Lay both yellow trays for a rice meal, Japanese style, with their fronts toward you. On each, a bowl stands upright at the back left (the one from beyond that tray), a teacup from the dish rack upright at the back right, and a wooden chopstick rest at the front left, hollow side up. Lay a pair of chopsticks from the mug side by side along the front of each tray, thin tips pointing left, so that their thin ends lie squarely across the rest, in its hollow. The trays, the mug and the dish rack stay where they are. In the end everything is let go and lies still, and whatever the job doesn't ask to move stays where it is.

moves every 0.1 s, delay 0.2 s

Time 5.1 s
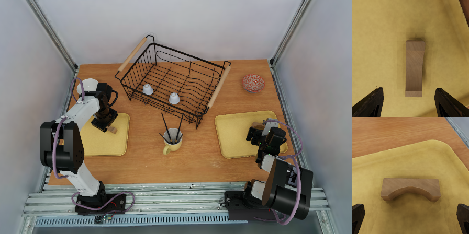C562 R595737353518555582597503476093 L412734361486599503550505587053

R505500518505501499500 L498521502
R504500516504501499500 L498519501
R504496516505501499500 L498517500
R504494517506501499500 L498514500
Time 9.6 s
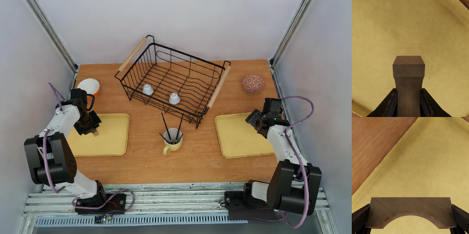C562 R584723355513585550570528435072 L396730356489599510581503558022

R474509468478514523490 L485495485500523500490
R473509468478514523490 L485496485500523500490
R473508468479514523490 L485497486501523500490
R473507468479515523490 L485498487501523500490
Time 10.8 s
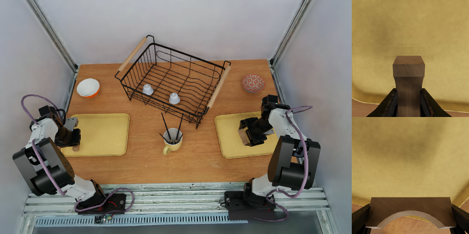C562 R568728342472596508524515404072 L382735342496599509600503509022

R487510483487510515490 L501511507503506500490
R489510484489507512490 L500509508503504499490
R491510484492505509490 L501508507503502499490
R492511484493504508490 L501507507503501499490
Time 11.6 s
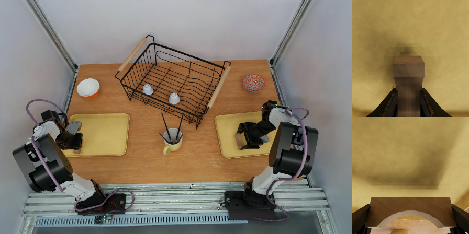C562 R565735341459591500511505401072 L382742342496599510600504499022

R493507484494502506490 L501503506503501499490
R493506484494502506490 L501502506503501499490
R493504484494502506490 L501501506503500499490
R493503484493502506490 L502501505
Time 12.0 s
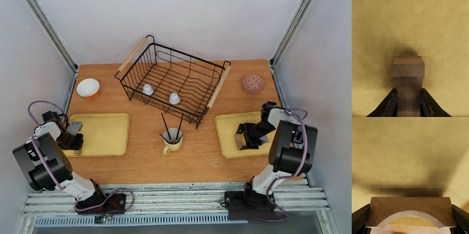C562 R565737341459591500511505401072 L382744342496599510600504499022

R493502483493502506490 L502500505
R493501483493502506490 L502500505
R493501483494502506490 L502499505
R493500484494502505490 L502499504
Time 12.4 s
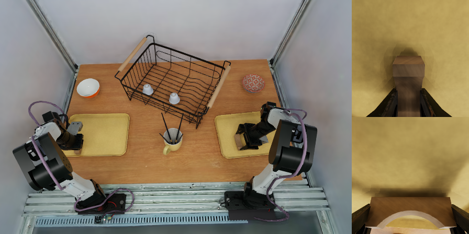C562 R565737341458591500511505401072 L382744342496599511600504499022

R494500487495501504490 L502499503
R496499491496501503490 L501500502
R498498495
R499499497
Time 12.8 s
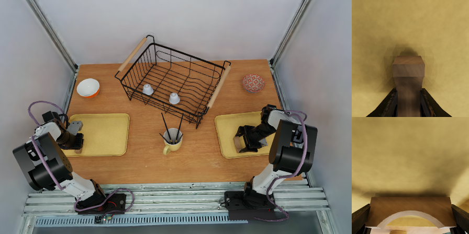C562 R564738338455589497509502400072 L382744343497599513600503499022

hold
hold
hold
hold
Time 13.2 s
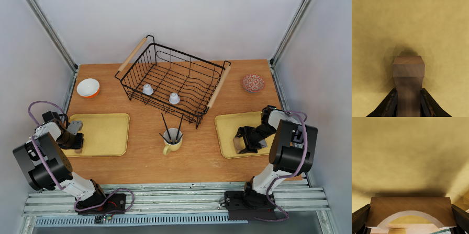C562 R563737337453588496509500400072 L382744344497599513600503498022

R501500501500500499514 L500499500500500500518
R501500501501500499510 L500499500500500500518
R501496501501500499508 L500495500500500500515
R502493501 L500490500
R503484502 L505478503501501500500
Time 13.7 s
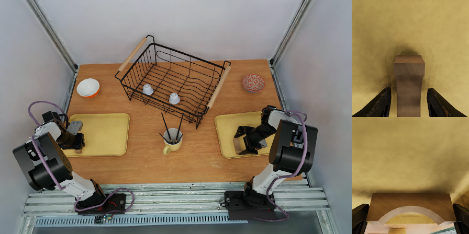C562 R563737337453588496509500400082 L382744344497599513600503499038

R505476504 L510465507503503500500
R510465513505501496500 L522452517509506500505
R515458521507501493500 L534444526514508499505
R516462525508502492492 L541450527514509498509
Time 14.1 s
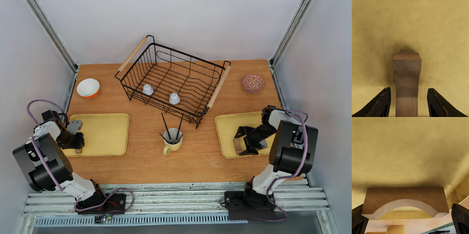C562 R563735336453588494508498400082 L383741344497599513600503498039

R517468525506502491492 L540459526513508497506
R517475523504503491495 L537466525511507497500
R515482518503502492500 L526475518508505498500
R516485520503502492491 L526473521509504498506
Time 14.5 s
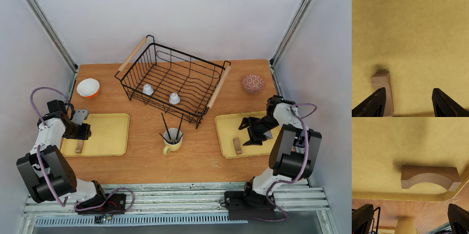C562 R566725344457590502507505400075 L395728353500597526599503488048

R516487523503502491491 L527471523510504499506
R519486529504502491494 L533467528512505499500
R516489525504502492500 L526469525511504499500
R516490525504502492490 L524469527511503499507
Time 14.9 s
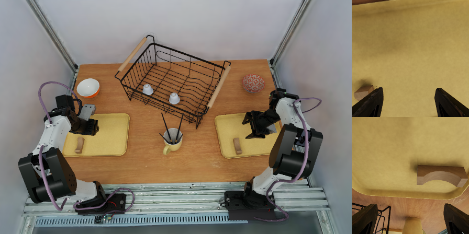C562 R569720349461592506505508400067 L404724358504595530598502483053

R516490526504502491491 L525468529511502499507
R519488532506502490494 L532466534512504500500
R516490527505502491500 L525473528510503500500
R516491527505502491491 L523476529508501500506
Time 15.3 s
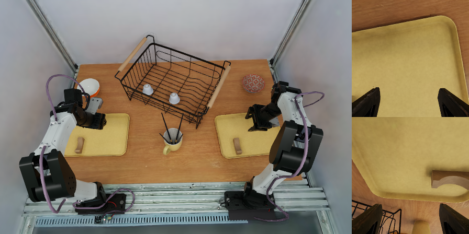C562 R573718356466594509503511401058 L413718364507593536598501478059

R517491530506502491491 L522478529507500501506
R519490536507502490494 L529474534507501501500
R516491530506501491500 L524478528507501502500
R516492531506502491491 L521478528506499502505
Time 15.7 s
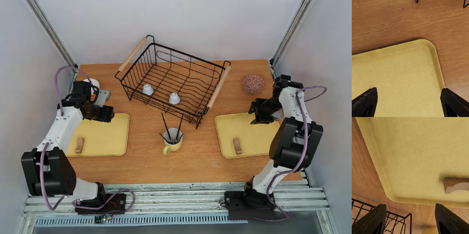C562 R576716362471595513501514401050 L422713371510591540597501474065

R516491534507502490491 L521479528505498502505
R518490539508502489494 L527476534504499502500
R514492533507501490500 L521481525503499502500
R514492533507501490495 L520484524502498502500
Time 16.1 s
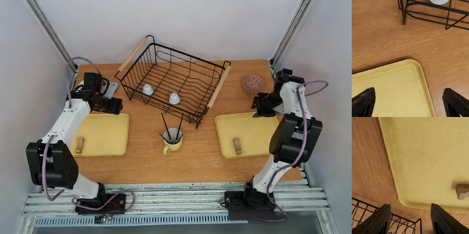C562 R580715369475595516500517401042 L431708380511589543596502472069

R515493535507501490495 L521486523500498503500
R518491542509502489500 L527483530500498503500
R515492535508501490500 L522485523501498503500
R515494536508501490500 L520490521499497503500
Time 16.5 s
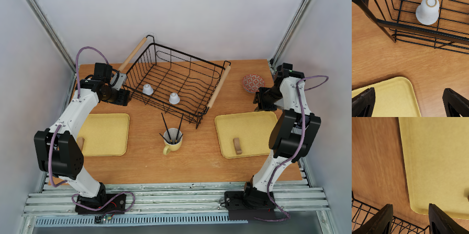C562 R583714376480596519499519402037 L439705388512589544596502471069

R515493539509501490500 L518493522498496504500
R517493545510502489500 L524492532498497504500
R514494537509502490500 L518495522498498503500
R514496537509502489500 L515504519496497504500
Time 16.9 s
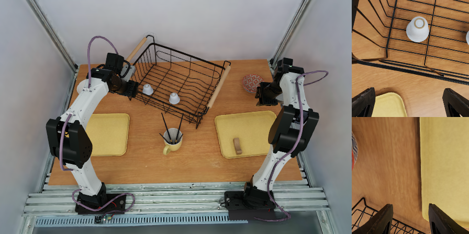C562 R586714383485596522498522402037 L448703397511590542596502471069

R514498539510502489500 L511509519495496504500
R516498544511502488500 L514509526496496504500
R513498538510501489500 L511510517496497504500
R511498534510501490500 L506512509496497504500
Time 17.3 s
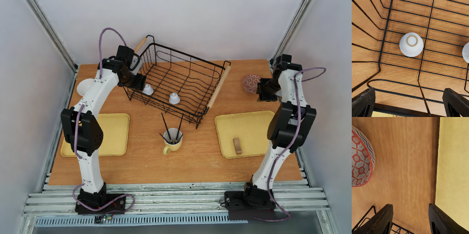C562 R589716390490596525497525403037 L454706406510591539596501472069

R510497531509501491500 L501508506497497504500
R509496531510501491500 L501505510500497504500
R509497530509501491500 L502506511500498504500
R507497527509501492500 L501507507499498504500
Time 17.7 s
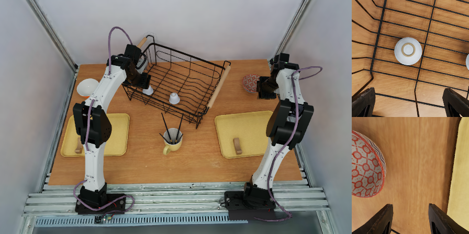C562 R591719395494596528497527404037 L456712410508594534597501474069

R507495525508501492500 L502504506500499503500
R506494523508500493500 L500499504501499503500
R506494522508500493500 L500497504502499503500
R505495522508500493500 L500498505502499503500
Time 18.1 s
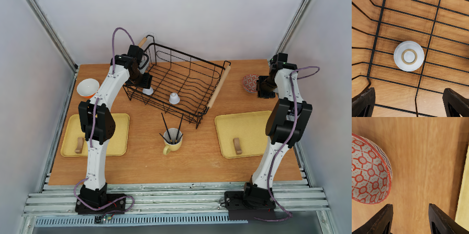C562 R591721397496596529497529404037 L457717412507595532597501475069

R505496522507500493500 L501500505502499503500
R504497521507500494500 L501502506
R504497519506500494500 L501500505
R504495519507500494500 L500499504
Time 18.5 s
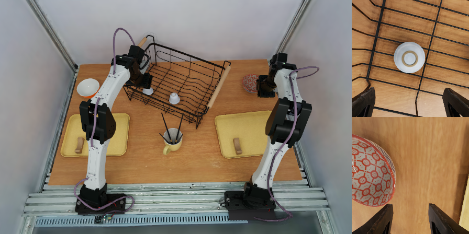C562 R592721399497595531497530405037 L457718412506595532597502476069

R504493518507500494500 L500499503
R504493517506500494500 L500498503
R504493516506500494500 L500498503
R504493516506500494500 L499498503
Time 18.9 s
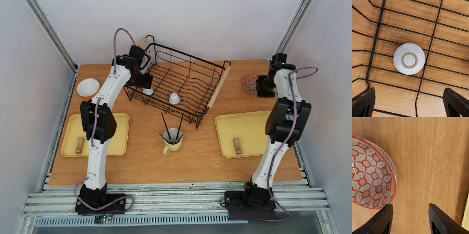C562 R592722399498595531497531405037 L457718413506595532597502476069

R503494515505500495500 L500497502
R503494512504500497500 L500496501
R503495507503500498500 L500496501
R502497503 L499497500
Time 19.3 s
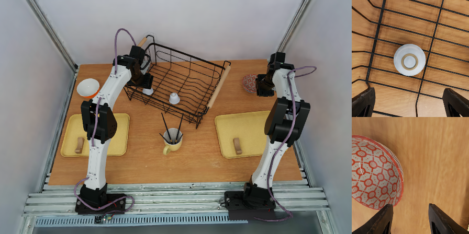C562 R592721402501594534499534406037 L457719413505595532597503476069

hold
hold
R500500498
hold
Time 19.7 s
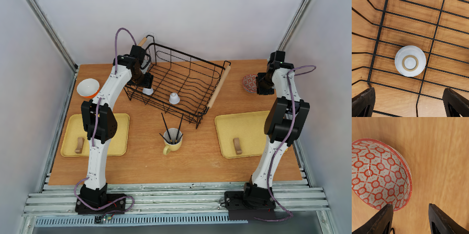C562 R593721404502593536499536407037 L457718414504594533597504476069

hold
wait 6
L500497501
L500497501
L500497501
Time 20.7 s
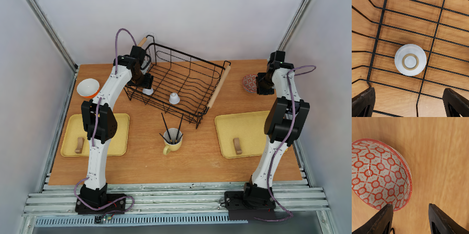C562 R593721404502593536499536407037 L457719413504595532597504476069

R499504501 L501502503
R499509503 L502507506
R500518508 L504520511
R501528512 L506533517
R501536515 L507543520
R500542514 L507552520
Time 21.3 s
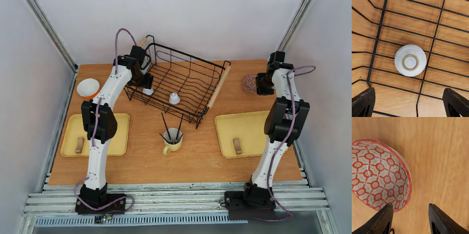C562 R593722404503593537499537407037 L457719414504594533597504476069

R499536512 L505545516
R498526510 L504533513
R498515508 L503520510
R498510506 L503514508
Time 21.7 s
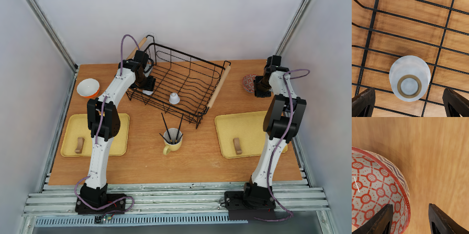C562 R593731407502594535499535406037 L459730418504595532597504476069

R497510504 L502514506
R497510503 L502515505
R497510502 L502514505
R497511502 L502514505
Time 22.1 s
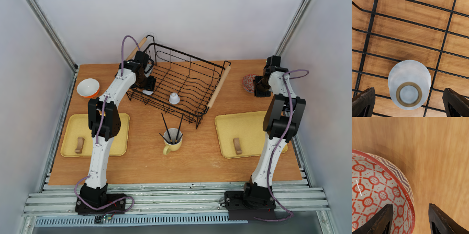C562 R594731408503593537499537407037 L459730419504594533597504476069

R497510502499500501463 L501513504499501500460
R497507502499500501463 L501507503500501499460
R497502501500500501481 L501499503501501499476
R498501501 L501497503501500499487
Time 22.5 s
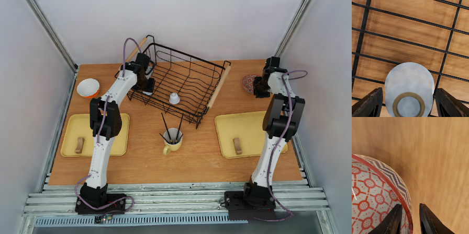C562 R594734408502593536499536407012 L459735419504595532597504476049

R498498501 L500492502502500499487
R498495501501500500500 L500488502503500499487
R499489502502500500497 L502475501504501497490
R499482503503500499497 L503463500506501495490
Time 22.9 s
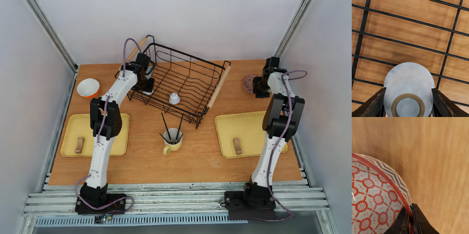C562 R594734409502593536499536407004 L459735420504595532597504476044

R500473502504499499497 L509449497507502490490
R500465501505499499497 L516435493509503485490
R498456496504496499497 L524426489511505479490
R495447490504493499497 L529426486512505475490
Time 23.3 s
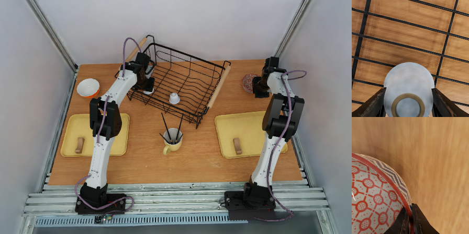C562 R593734409502593536499536407004 L460732420507594534597502475044

R491441481504489498497 L533431485512506472490
R487436476506485498497 L536438485512506471490
R490443482508487498497 L528452490509505477490
R486454475506486499497 L528452490510505476490
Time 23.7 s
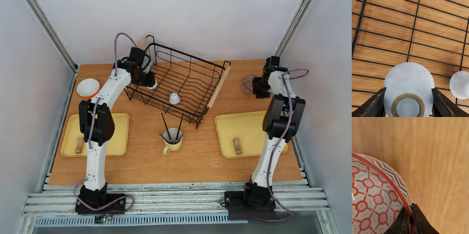C562 R592730405500594533503533406004 L467716416525588541595486471044

R484465470504485499497 L530449489511506474490
R480473461502483499497 L532446482511506472490
R478471460503482499497 L534437482513507469490
R478469461505481499497 L536432482515507468490
